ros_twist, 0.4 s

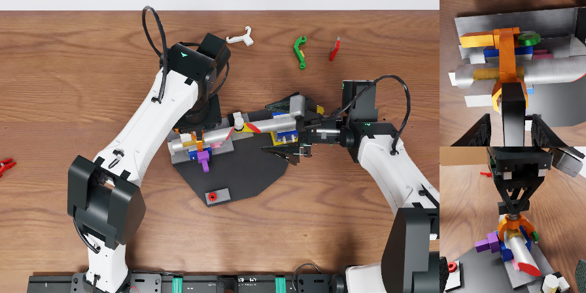R 326 -81 192, 12 97 -23, 99 -13 -2, 94. L 344 74 151, -2 0 -100, 15 -99 -1, 31. Camera 41 24 908, 32 0 -95, 0 -100 0

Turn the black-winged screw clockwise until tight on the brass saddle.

right_twist: {linear: {x: 0.000, y: 0.000, z: 0.000}, angular: {x: 0.00, y: 0.00, z: 0.00}}
right_gripper: {position: 0.095}
left_twist: {linear: {x: 0.000, y: 0.000, z: 0.001}, angular: {x: 0.00, y: 0.00, z: 0.00}}
left_gripper: {position: 0.030}
